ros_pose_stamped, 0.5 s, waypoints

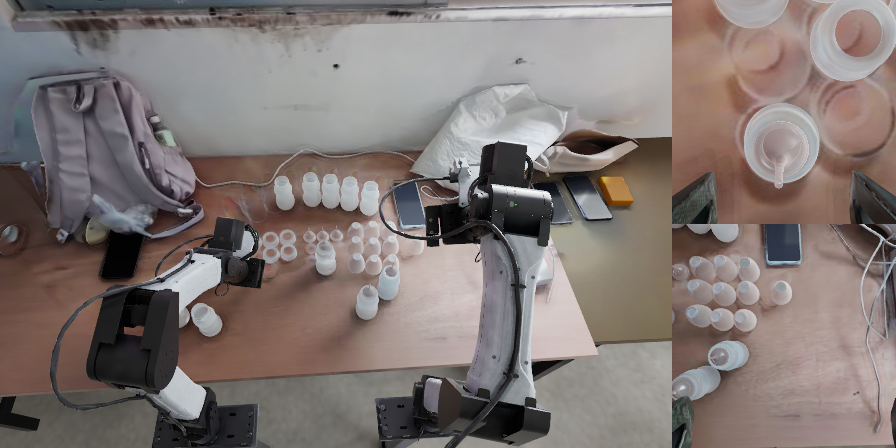R 267 -276 325, 48 -2 -88, 0 -100 2, 98. L 339 168 39, 37 -7 -93, -19 -98 0, 65. Camera -116 -43 933, 55 -2 -83, -5 -100 -1
right_pose: {position: {x: 0.2672, y: -0.2760, z: 0.3251}, orientation: {x: 0.969, y: 0.002, z: 0.247, w: 0.010}}
right_gripper: {position: 0.0982}
left_pose: {position: {x: 0.3390, y: 0.1682, z: 0.0388}, orientation: {x: 0.977, y: -0.092, z: 0.191, w: 0.017}}
left_gripper: {position: 0.0653}

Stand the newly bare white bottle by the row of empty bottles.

right_pose: {position: {x: 0.2673, y: -0.2759, z: 0.3253}, orientation: {x: 0.969, y: 0.002, z: 0.248, w: 0.010}}
left_pose: {position: {x: 0.1928, y: 0.2487, z: 0.1614}, orientation: {x: 0.940, y: 0.037, z: 0.338, w: -0.019}}
left_gripper: {position: 0.0662}
